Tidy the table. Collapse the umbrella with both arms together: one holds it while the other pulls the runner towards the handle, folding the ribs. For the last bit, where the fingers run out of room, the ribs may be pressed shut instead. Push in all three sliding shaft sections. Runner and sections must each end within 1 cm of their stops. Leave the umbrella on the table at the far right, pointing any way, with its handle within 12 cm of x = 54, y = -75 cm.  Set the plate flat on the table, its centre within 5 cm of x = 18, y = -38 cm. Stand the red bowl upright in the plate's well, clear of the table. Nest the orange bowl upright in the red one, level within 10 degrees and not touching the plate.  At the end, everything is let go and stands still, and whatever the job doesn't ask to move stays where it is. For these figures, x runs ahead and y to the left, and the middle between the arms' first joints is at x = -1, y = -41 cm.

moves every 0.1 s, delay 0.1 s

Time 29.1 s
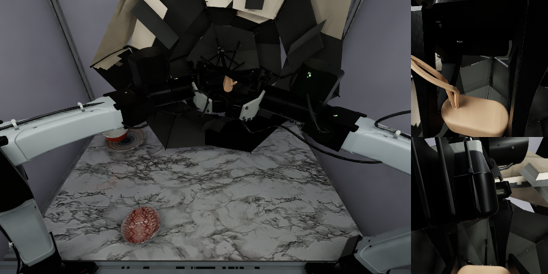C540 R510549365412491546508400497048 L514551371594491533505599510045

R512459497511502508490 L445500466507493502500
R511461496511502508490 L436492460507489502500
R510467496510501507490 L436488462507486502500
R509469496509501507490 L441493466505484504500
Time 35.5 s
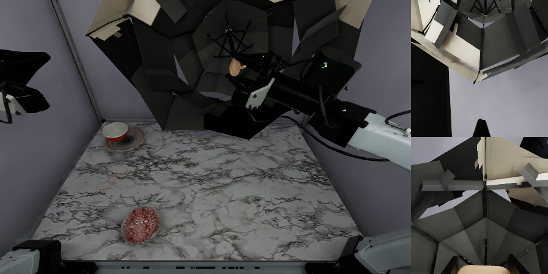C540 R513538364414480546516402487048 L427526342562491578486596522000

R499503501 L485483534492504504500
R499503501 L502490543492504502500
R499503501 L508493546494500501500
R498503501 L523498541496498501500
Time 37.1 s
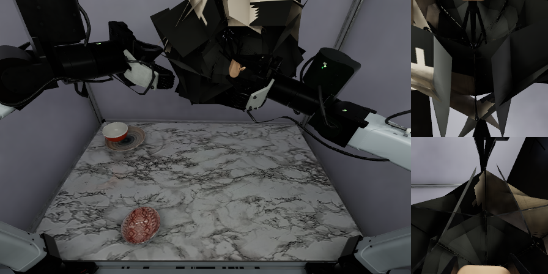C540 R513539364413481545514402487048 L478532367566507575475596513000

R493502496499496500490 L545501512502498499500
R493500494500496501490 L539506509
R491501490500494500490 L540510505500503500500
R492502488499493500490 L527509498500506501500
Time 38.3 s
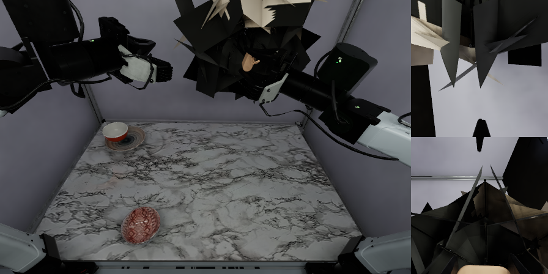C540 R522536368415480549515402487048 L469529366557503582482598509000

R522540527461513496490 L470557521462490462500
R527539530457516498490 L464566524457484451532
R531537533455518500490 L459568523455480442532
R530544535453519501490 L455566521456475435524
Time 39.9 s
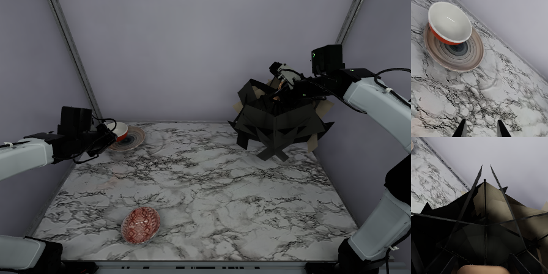C540 R564583412455555570569471567048 L414620391507560579571441538031

R528551539484522523490 L473557532492458452500
R520548530488517519490 L480550531496467463500
R514548524490514516490 L484543529499473471500
R507542515493509511490 L489532526502482480500
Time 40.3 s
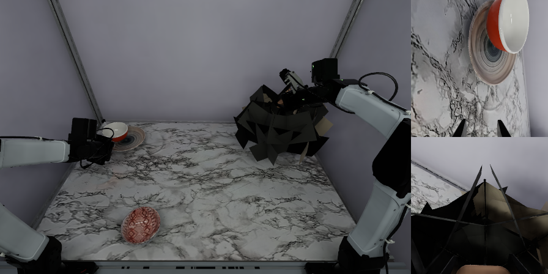C540 R576598425462557573587493550048 L405642398502569572518428568031

R503537509495506508490 L493524525503489487500
R501527504496504506490 L495513518504494492500
R501521503496503504490 L496504513504496495500
R500517501496502504490 L496497510504497496500
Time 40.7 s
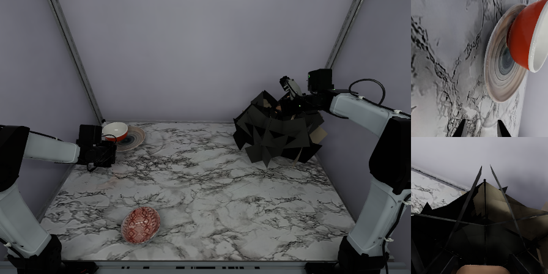C540 R576604428463556574589498546048 L405649402502569573506427568031

R500517500496502503490 L495497508503498497500
R500518498495502503490 L495499506501498497500
R499519497494501502490 L495500504
R500519496494501502490 L495501504
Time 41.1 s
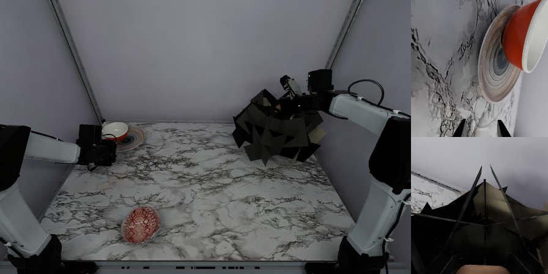C540 R576603429463554575589498546048 L405648403503567574505426567031

R500519496494501502490 L495501504
R500519496494501502490 L495501504
R499519496494501502490 L495501504
R499518496494501502490 L495501504
R500518496494501502490 L496501504
R500518496494501502490 L498500504
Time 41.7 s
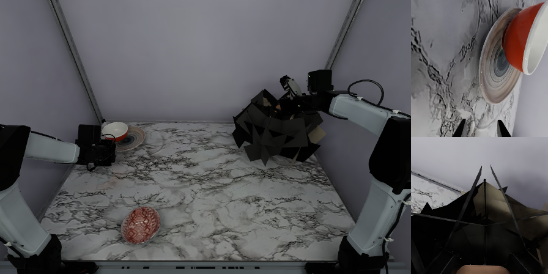C540 R576603429463554575589498546048 L404649403502567574503426567031

R500518496494501502490 L500497504
R500518496494501502490 L500495504
R500518496494501502490 L500495504
R500518496494501502490 L500497502
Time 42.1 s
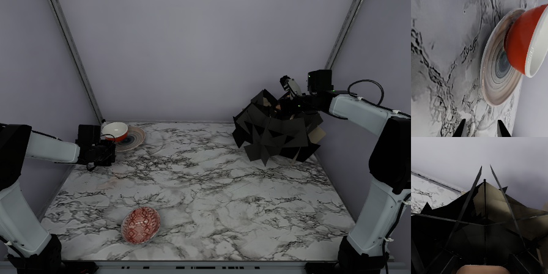C540 R576603429463554575589498546048 L404649404503567574502426567031

R499518496494501502490 L500497502
R500518496494501502490 L500497502
R500517496494501502490 L500497502
R500515497495501502490 L500497502
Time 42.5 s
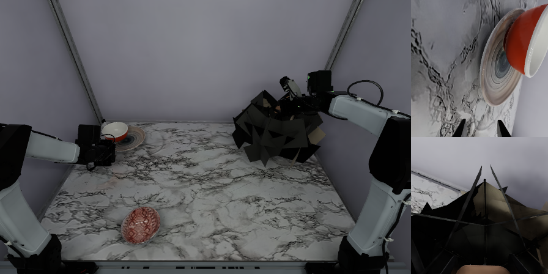C540 R576604428463555575589499545048 L404649404503567574502426567031

R499514497495501502490 L500497502
R499514497495501501490 L500498502
R499514497495501501490 L500498501
R500514497495501501490
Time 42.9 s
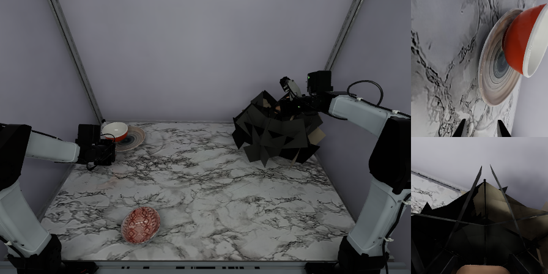C540 R576605428463555575589499545048 L404649404503567574502426567031

R501514498495501501490
R501514498495501501490
R501514498495501501490
R500513497495501501490
R500513497495501501490
R500512497495501501490
R500511497496501501490
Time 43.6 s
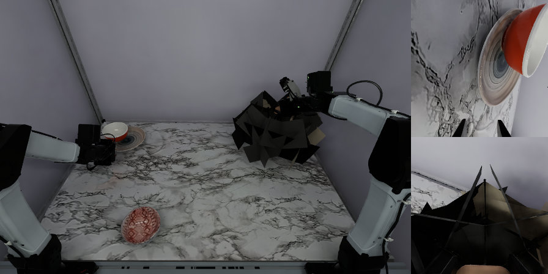C540 R576605428463555575589500545048 L404649404503567574502426567031

R500511497496500501490
R500511497496500501490
R500511497496500501490
R499511497496500501490
R499511497496500501490
R499511497496500501490
R499510497496500501490
R499509497496500501490
R499508497497500501490
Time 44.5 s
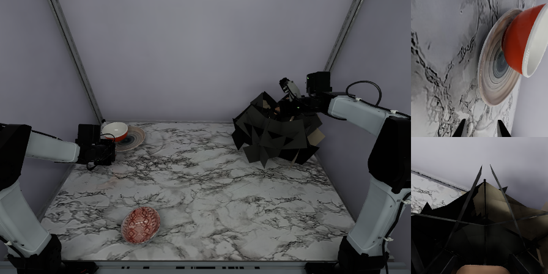C540 R576606428463556574589500545048 L404649404503567574502426567031

R500507497497500500490
R500506496
R500505497
R500505497
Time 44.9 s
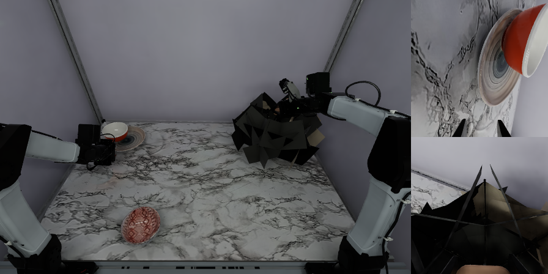C540 R576607428463556574590501545048 L404649404503567574502426567031

R500505497
R500505497
R500505497
R500505497 L499502503
R500504497 L498504505500499500500
R500503498 L497511512500497500500
L495517518500495500500
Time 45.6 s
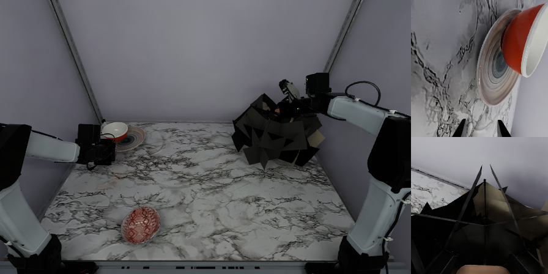C540 R576608428463558573590501545048 L404648405503566575502425566031

L494524524500494500500
L492525525500494501500
L492521525501494501500
L493517524501495501500
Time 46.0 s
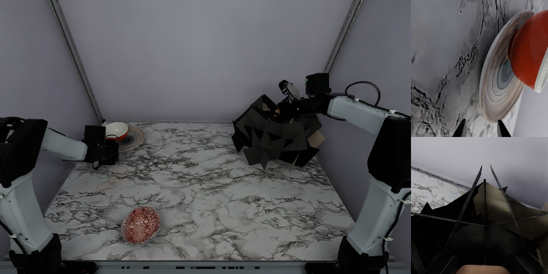C540 R576608428463558573590501545048 L403655411501567574499426567031

L494512518501496501500
L495509514501497501500
L495508508
L495508507
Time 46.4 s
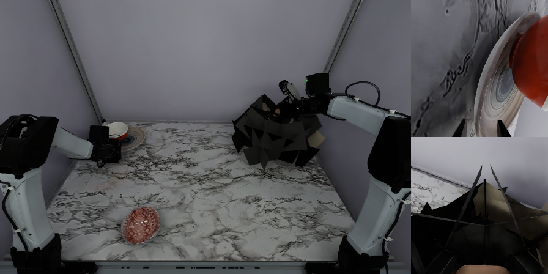C540 R576608428463558573590501545048 L403659417500566575498425566031

L495509506499498501490
L495510507499498502490
L495509505499498502486
L494509504499498501492
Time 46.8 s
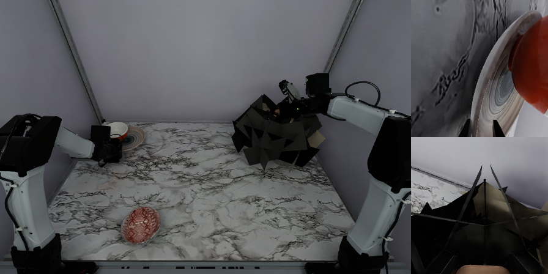C540 R576608428463558573590501545048 L403660418500566575498425566021

L494506503499498501481
L495504503500498501485
L495502503500498501492
L495502503500498501492
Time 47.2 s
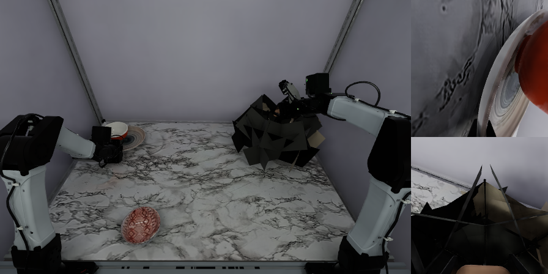C540 R576608428463558573590501545048 L403661418500567574498426567009

L495502503500498501492
L495502503
L495502503
L495502503
L495502503
L495501502
L495502501
L495502500
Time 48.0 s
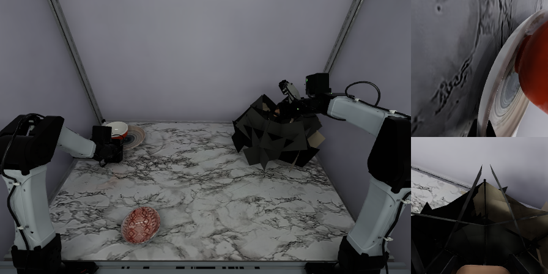C540 R576608428463558573590501545048 L403661419500567574498426567009

L495501500
L495502500
L495501500
L495502500
L495502500
L495501500
L495501500
R500501500 L495486507505498501492
R499503500 L495471514511498501492
R500508500 L496450520516499502492
R500514500 L496429525521499502492
R500519500 L496417523522500502492
R500520502 L497405520522501502492
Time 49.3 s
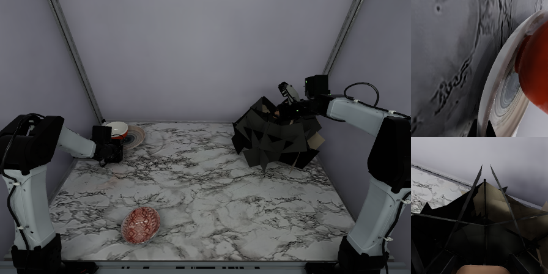C540 R576611427463559572590503544048 L403661419500567574498426567009

R501520502 L499393517523503502492
R501523501 L502385516524506502492
R502522500499500497490 L508386511525511502492
R503522499498501496490 L514390506525516502492
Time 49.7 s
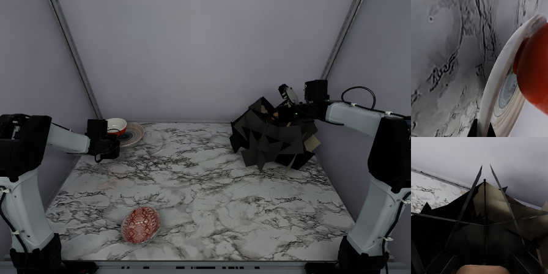C540 R575612428460555573589506545048 L402651417500567574499426567008

R504521498498501495490 L523402496524523503492
R504521498497501494490 L530415486523528503492
R505520497497501494521 L539433474520535503492
R505520497497501494521 L545448464518541503492
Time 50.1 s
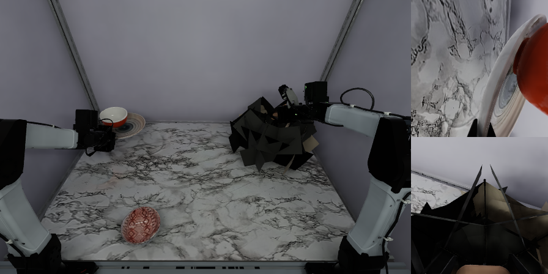C540 R575613428459553574589506545048 L406637413511563577509422562008

R505516496497501494520 L550457460517545503492
R505510495497500495500 L554460459517547502492
R506498491497500495500 L558458460518548500492
R508488487497500495500 L560456461519549498492
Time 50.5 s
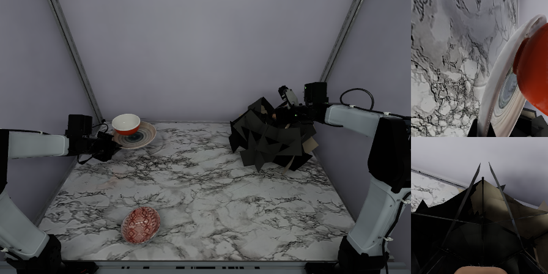C540 R576614428460555574589504545067 L417638397538566565532425558008

R513475475497501496500 L564457461519550496492
R518459466499501496500 L567460458518551495492
R523452451 L573462456517553493492
R525456440499500498500 L576461455516553491492
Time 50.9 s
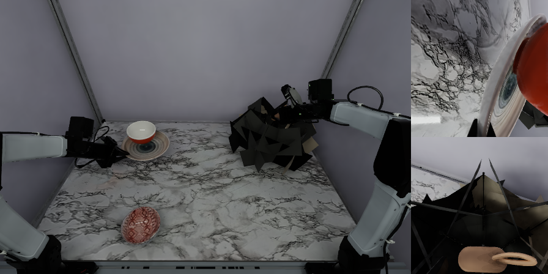C540 R580605421462556574590503544067 L429639385558567546551426544008

R512477429491500499500 L576457456515552488492
R498500422483501501500 L575457458514550486492
R477522420473502502500 L573462455511548485492
R462534417466503504500 L571468449508546484492
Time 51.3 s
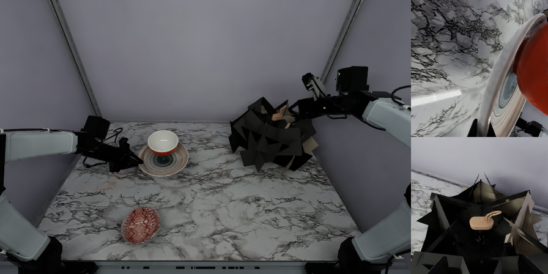C540 R584592405463555575591504542067 L444636376570567525563426521008

R453538416462506505500 L568470442505544484492
R455540414460509504500 L566469439503542482492
R460540414459511503500 L562469441502538481492
R464538415459513503500 L558471444501535480492
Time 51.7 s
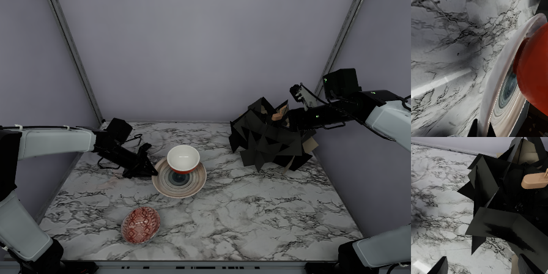C540 R564597380457572555589524539067 L462638361573568496568427495008

R472535425463513501500 L550479452500530480492
R479530435468512500500 L544485459499527481492
R492524453476511498500 L536493470498522481492
R500519468483509496500 L532499478498519480492
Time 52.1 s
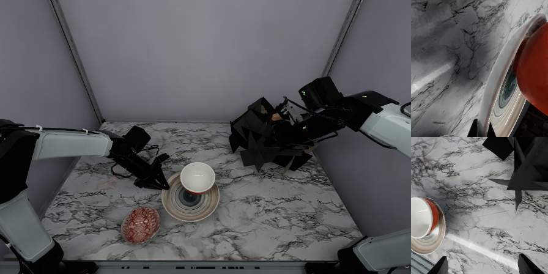C540 R553602363455581537589537527067 L470642351570568482566427483008

R507516480489507495500 L528501485498516479492
R508514485492504494500 L526502488498515479492
R508513488494502494500 L525499487498514479492
R508512488495501494500 L524496485498513479492
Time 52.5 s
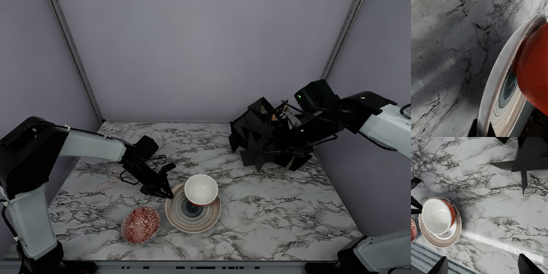C540 R552603359456584533590540518067 L472653350567570475566428479008

R507512489495501494500 L522494485498511481492
R507512489495501494500 L519494485497510483492
R507512489495500494500 L514496483496508487492
R507512489496500494500 L509500482496507491492
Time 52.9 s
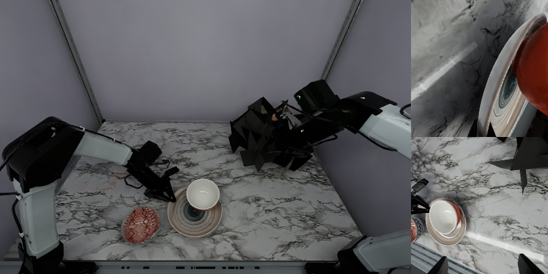C540 R552603359456584533590540517067 L474659351569568473563426475008

R501516489494500493475 L505502483496506494492
R494520488492501492475 L502505483497505497492
R476532485487502489483 L502504482497505498492
R461543485482504486500 L501503483497505498492
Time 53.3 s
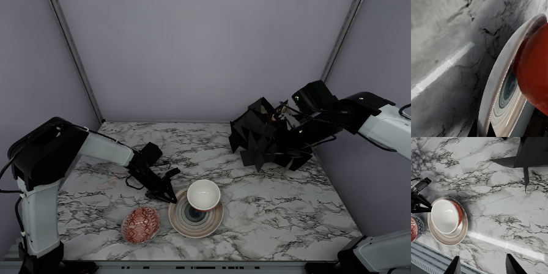C540 R550604358457585531590540517043 L475660350570566472561425476008

R446553485478506483500 L501503483497505498514
R440554486477508481500 L501503483497505498511
R444553487479510482500 L498500484497505498510
R451553487480510482500 L495496484496504498500
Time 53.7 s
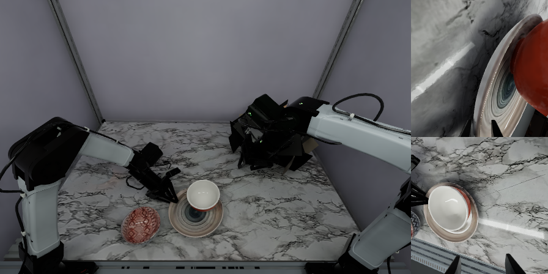C540 R526620354468594511595531509042 L476660351570566472560425474019

R470549488485509484500 L487487488495502500500
R483543489489507486500 L480477491495500502500
R498532489493505489500 L475458494496494510500
R503521492496503492500 L473440501500488517500
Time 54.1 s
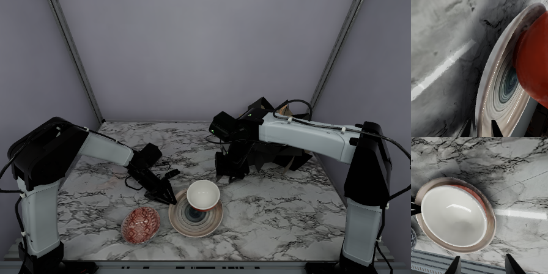C540 R516633352477597501597523500042 L473659349568567470562426474019

R505512495498501494500 L471431498503482526523
R506510494498500494500 L467435490503476533523
R508511493498500493500 L452461469499475536515
R509511493498500493500 L441483453496475535500
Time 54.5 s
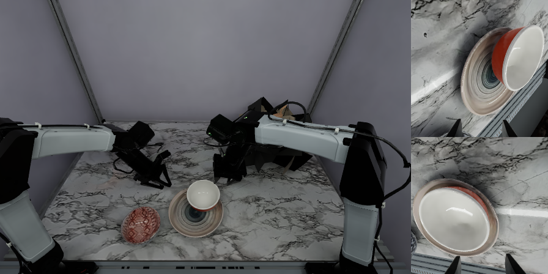C540 R514634352477597501597523498042 L467636352556582491580443479041

R509511493498499493500 L428502444494477532500
R509511492498499493500 L421513438494478530500
R510511492498499492500 L424516439495481526500
R510511492497499492500 L429515442497484524500
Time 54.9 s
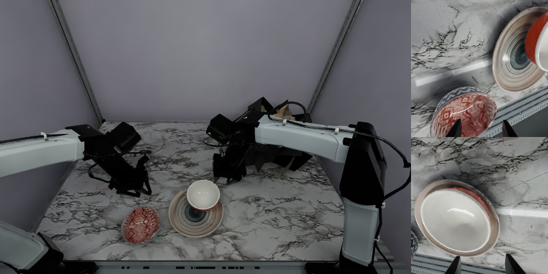C540 R514634352477597501597523497042 L451635340538593499592462494041

R510511492497499492500 L443512454497487519500
R510511492497499492500 L454511463496489516500
R510511491497499492500 L469510474495492512500
R510511491497499492500 L478510480494495510500
